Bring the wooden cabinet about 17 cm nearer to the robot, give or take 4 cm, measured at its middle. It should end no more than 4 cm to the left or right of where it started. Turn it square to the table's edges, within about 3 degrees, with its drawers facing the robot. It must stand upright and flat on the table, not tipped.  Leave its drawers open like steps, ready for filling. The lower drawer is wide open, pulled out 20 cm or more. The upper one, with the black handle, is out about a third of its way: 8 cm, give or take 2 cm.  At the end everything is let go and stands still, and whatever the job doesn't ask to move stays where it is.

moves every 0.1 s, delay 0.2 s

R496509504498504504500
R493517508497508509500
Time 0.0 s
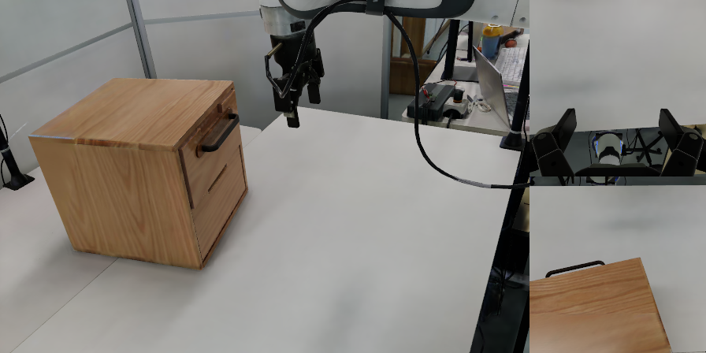C533 R511602456510599504549491587088e605562398

R488530515495513516500
R487536515494516519500
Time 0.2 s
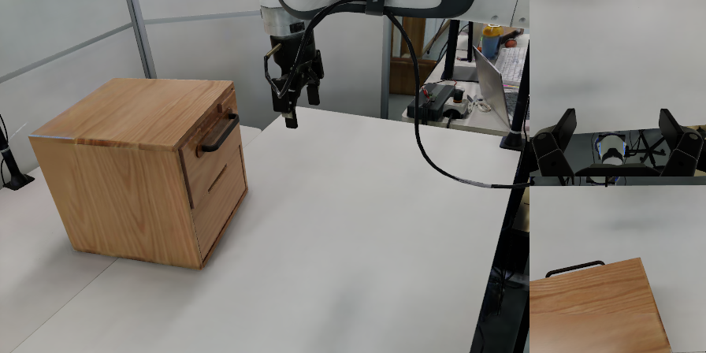C533 R510604457507600503553494585088e606561398

R482544518492519523500
R478549521492521525500
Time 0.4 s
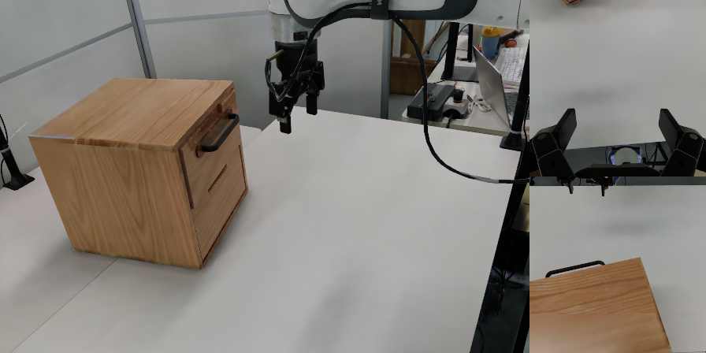C533 R507610460495600499562504579088e610560397

R476550523492523526500
R476549522492523526500
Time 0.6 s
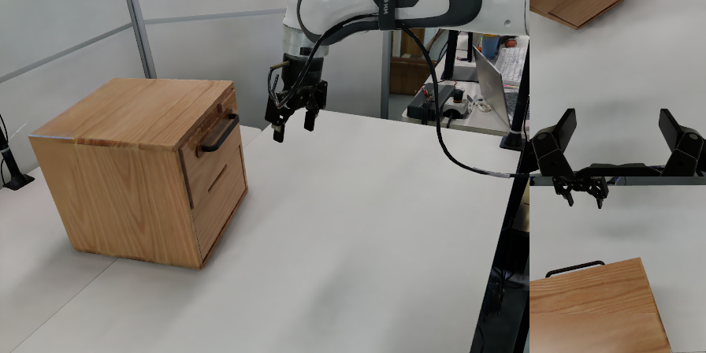C533 R503619465478597495571520568088e614559396

R473546522492522526500
R472545523492522526500
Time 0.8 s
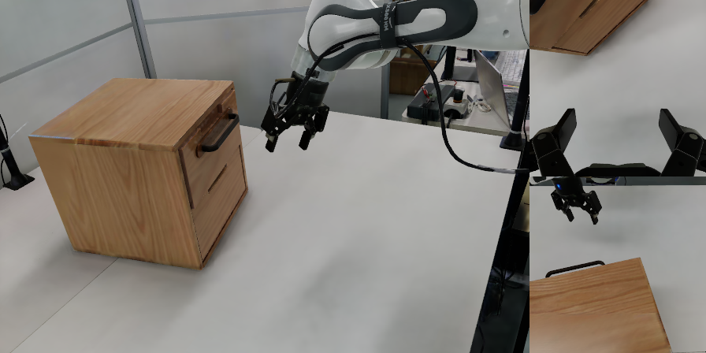C533 R496632471455589495577542549088e615559396

R470541522492520525500
R479525513496513516500
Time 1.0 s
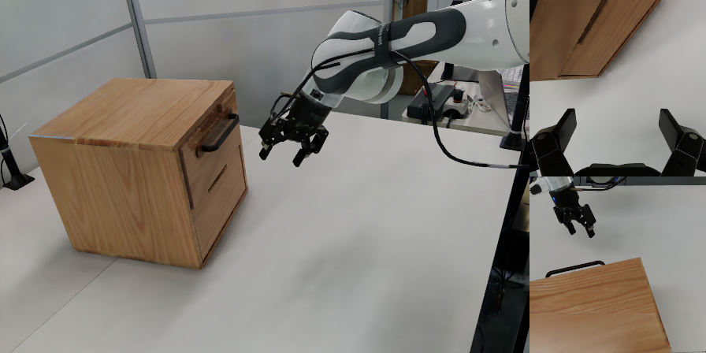C533 R493639475443582497575554537088e614559397

R480518512497511515500
R485512510497510512500
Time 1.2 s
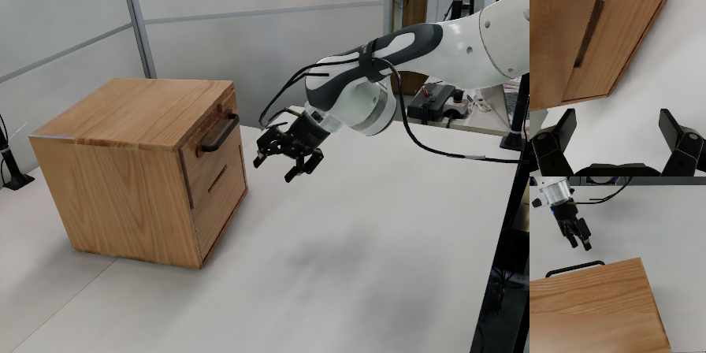C533 R488647479431572502570567524088e610561400

R480522514496512515500
R483517511497509511500
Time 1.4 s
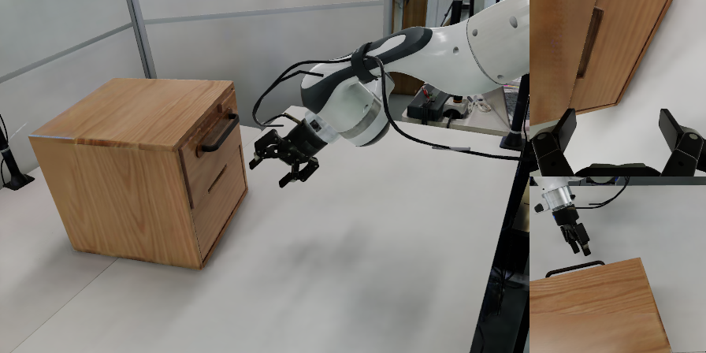C533 R484650481425566505566573517088e606562402

R479514513497510513500
R485512510497509510500
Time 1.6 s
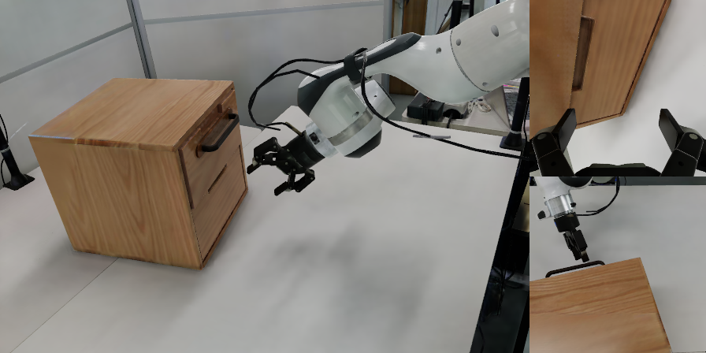C533 R481655483420559509560579510088e603564404

R479515512497511512500
R475515513496513514500
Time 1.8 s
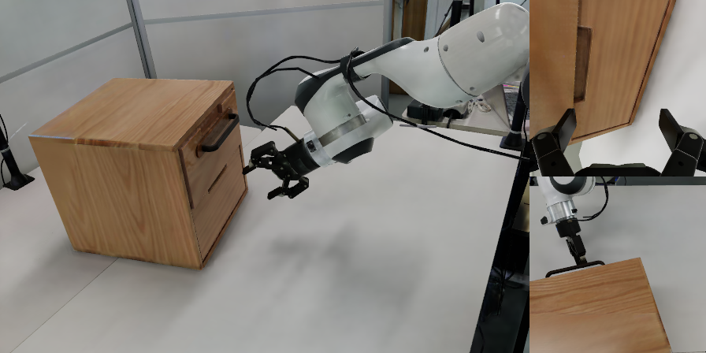C533 R477658486416552515552585502088e598567408

R473511512497512514500
R477510510498510511500
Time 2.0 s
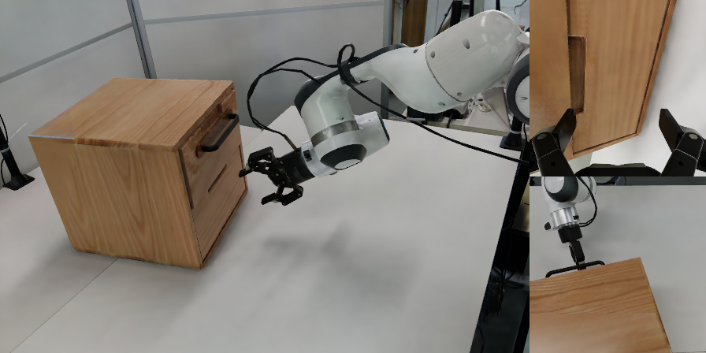C533 R473660487413546519547588496088e595569410

R488501506499505506500
R496498501
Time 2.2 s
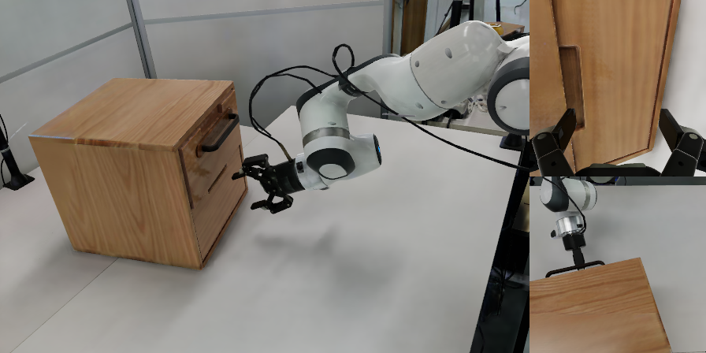C533 R467664490411537526536593489088e591573413

R501498500
hold
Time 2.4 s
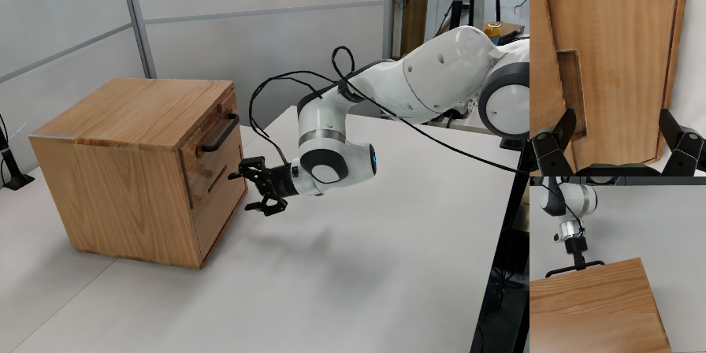C533 R466664491411536527534593489088e590574413

hold
hold
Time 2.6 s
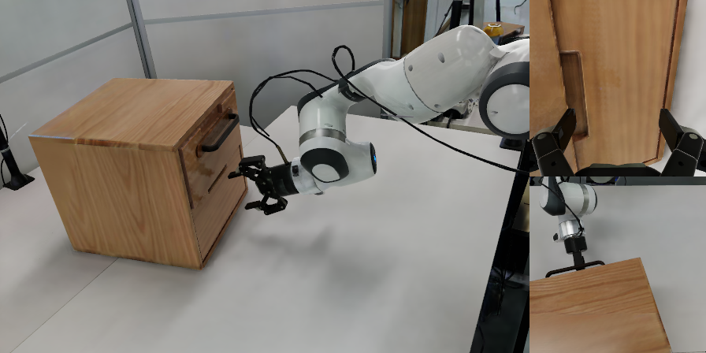C533 R466664491411536527534593489088e590574413

hold
R492500504
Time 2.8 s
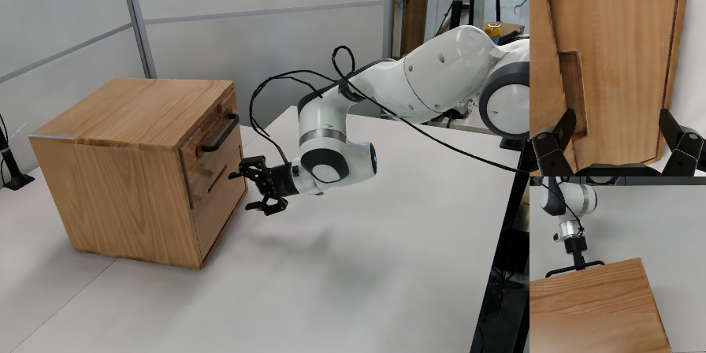C533 R466664491411536527534593489088e590574413

R485502507
R481505509
R483507506
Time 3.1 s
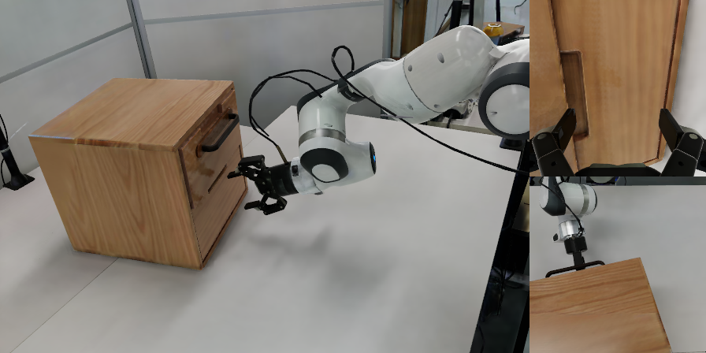C533 R464663492410535527533594489088e588575414

R488503504
R491501503
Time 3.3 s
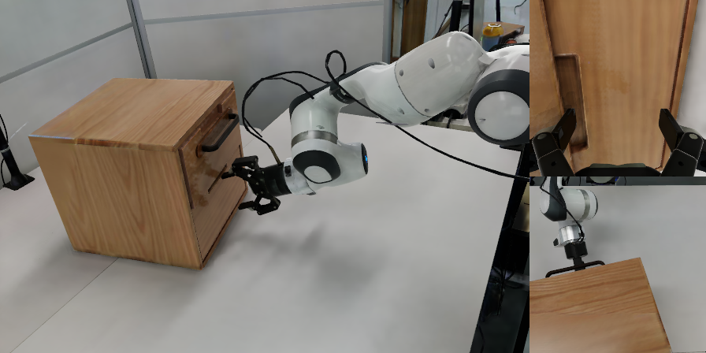C533 R460665493410536527534593489088e586578415

R493502502
R493501502
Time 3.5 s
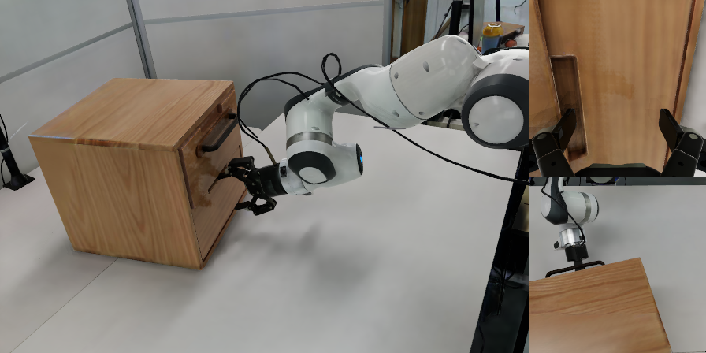C533 R459665493411536527534593489088e585579416

R495501502
R496502502
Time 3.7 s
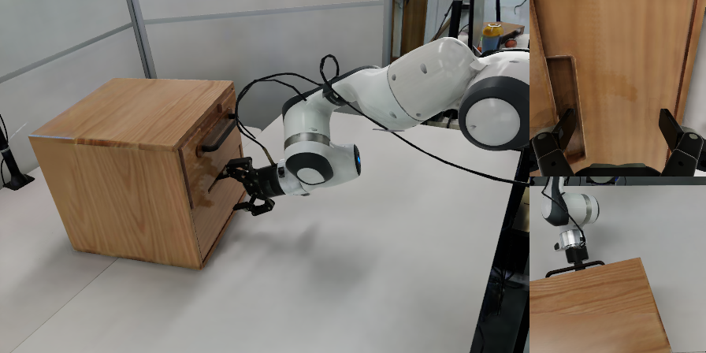C533 R458666494411536527534593489088e584580416

R498504501
R499506500
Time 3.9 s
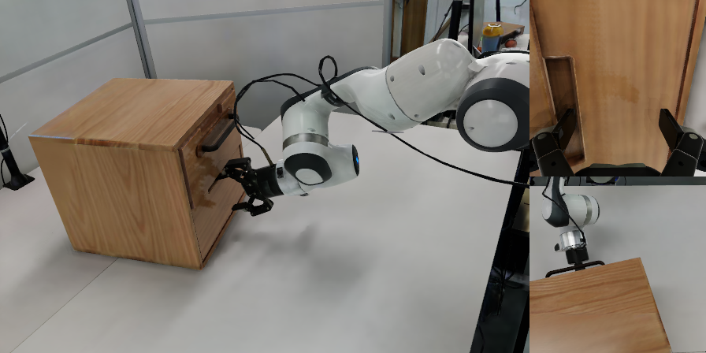C533 R457666494411536527534593489088e584580416

R500507500
R501508500
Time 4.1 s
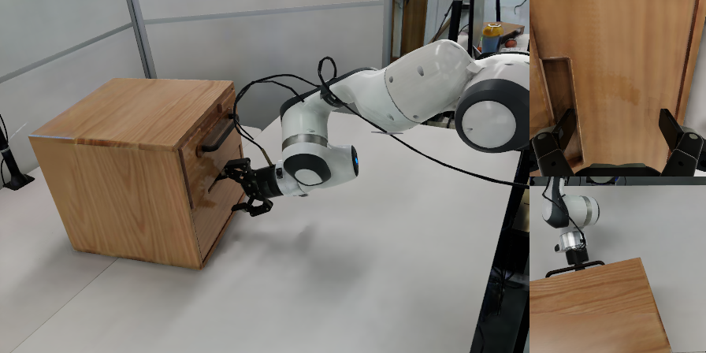C533 R457667494411536527534593489088e583581417

R502511499
R503514499
